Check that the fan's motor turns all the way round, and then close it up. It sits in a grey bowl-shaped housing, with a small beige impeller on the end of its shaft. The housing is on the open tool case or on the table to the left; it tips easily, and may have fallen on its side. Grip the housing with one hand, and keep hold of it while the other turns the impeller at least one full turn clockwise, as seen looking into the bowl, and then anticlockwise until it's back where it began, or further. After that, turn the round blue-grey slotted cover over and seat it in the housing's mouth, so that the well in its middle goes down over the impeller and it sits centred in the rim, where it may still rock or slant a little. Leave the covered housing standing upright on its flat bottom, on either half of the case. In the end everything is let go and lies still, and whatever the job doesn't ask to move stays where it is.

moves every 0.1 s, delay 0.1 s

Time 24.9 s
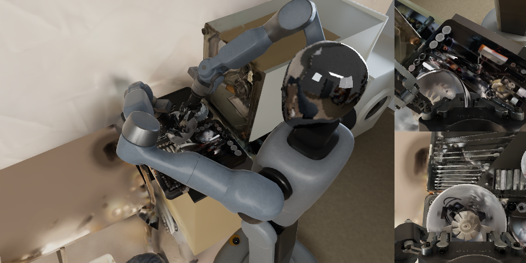C549 R482731467461592498577533555047e580603463 L482740452548587509466528410011e459641363

L502498501
R500500500500500500514 L502499501
R501500500500500499513 L502499501
R500500500500500500511
L498503497
L498503497
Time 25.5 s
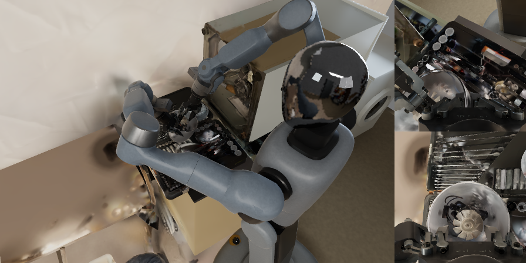C549 R482731467461592498577533555059e580603463 L483739453549586510467529410011e459641363

L498502498
L499501499
R504492501
R507484501
R511473503499502500500
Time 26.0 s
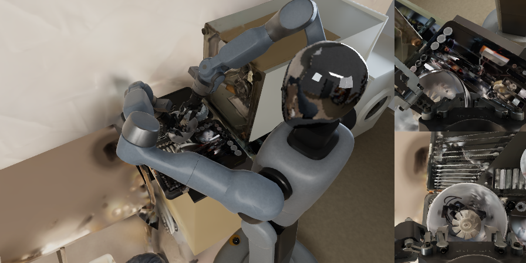C549 R483729467461592498577533555060e581603462 L482740453549587509467528410011e459641363

R514468504498504499500 Le495511494
R510474505499504499500 Le494514493
R507488510498509498500 L498499506501496499490
R508498514495515497500 L494500510501493500490
R506502519495518497500 L489500518502488500490
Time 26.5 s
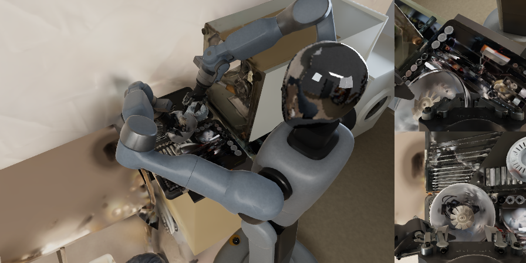C549 R488719469464593498583533545060e589598461 L482740454548587511469528409011e457644362

R504506519495518496500 L487500524503485500490
R504510518494517496500e497512514 L484500527503483500490e494517494
R503511518495517496500e498514516 L483500528503482499490e493519494
R502510517495518497500 L483499530504481498490
R501509516495518497500 L483498531505481498490
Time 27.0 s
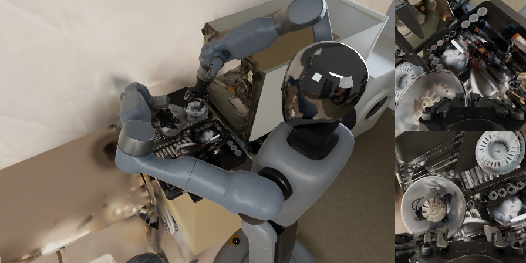C549 R491723478470595499595530513060e587602465 L474740467543586528495533406011e456648361

R502510518495518496500 L484498531505481497490
R503511519496518496500 L484498530505481496490
R502511518496518496500e495512510 L483498530505482495490
R503511517496519496500e496513511 L483498531505482495490e496521499
R502510517496519497500 L483499531505482495490e496523500
